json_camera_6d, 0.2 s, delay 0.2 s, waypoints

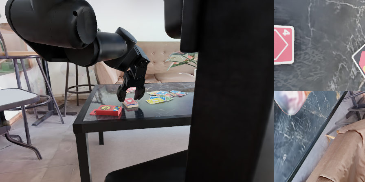R 564 -241 934, -65 42 63, 61 -20 76, 82. L -37 43 723, -19 70 69, 93 -10 35, 53. Camera 256, 0 -96 -27
{"right": {"position": [0.564, -0.241, 0.934], "rotation": [-0.454, -0.882, 0.128, 0.614, -0.205, 0.763], "gripper": 0.082}, "left": {"position": [-0.037, 0.043, 0.723], "rotation": [-0.317, -0.707, 0.632, 0.930, -0.101, 0.353], "gripper": 0.053}}

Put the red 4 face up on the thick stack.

{"right": {"position": [0.564, -0.241, 0.934], "rotation": [-0.454, -0.882, 0.128, 0.614, -0.205, 0.763], "gripper": 0.082}, "left": {"position": [-0.037, 0.046, 0.726], "rotation": [-0.320, -0.707, 0.630, 0.929, -0.102, 0.356], "gripper": 0.066}}
